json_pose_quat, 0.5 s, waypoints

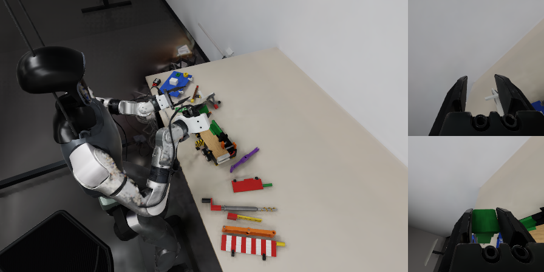R 359 -9 223, 91 42 -7, 18 -54 -82, 30. L 353 164 159, 98 -4 20, 12 -68 -72, 36. Camera 117 -545 792, 26 58 -77, 92 -40 0
{"right": {"position": [0.359, -0.009, 0.223], "rotation": [0.438, -0.707, 0.193, -0.521], "gripper": 0.030}, "left": {"position": [0.353, 0.164, 0.159], "rotation": [0.297, -0.572, 0.267, -0.716], "gripper": 0.036}}

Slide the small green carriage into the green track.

{"right": {"gripper": 0.000}, "left": {"position": [0.318, 0.035, 0.182], "rotation": [0.290, -0.370, 0.383, -0.795]}}
